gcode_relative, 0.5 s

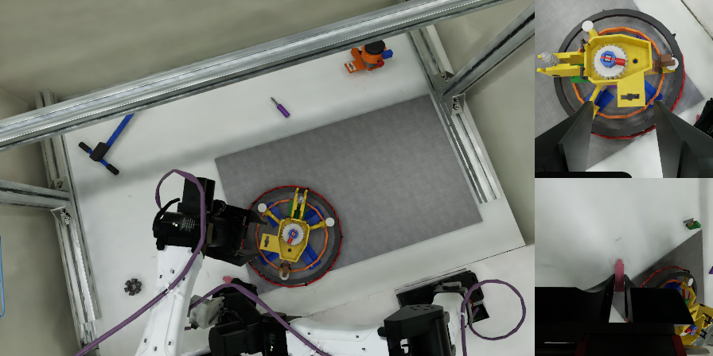R 169 174 37, 55 40 -73, 82 -42 39, 17. L 262 87 151, -12 -44 -89, -86 50 -12, 63. Camera 233 70 956, 18 -5 -98, -28 -96 0

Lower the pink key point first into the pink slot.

T1 G91 G1 X1.7 Y-29.3 Z17.5 A-17.5 B-1.5 C10.4 S0.0
T2 G91 G1 X1.8 Y19.0 Z9.8 A2.2 B-16.9 C-5.5 S63.5
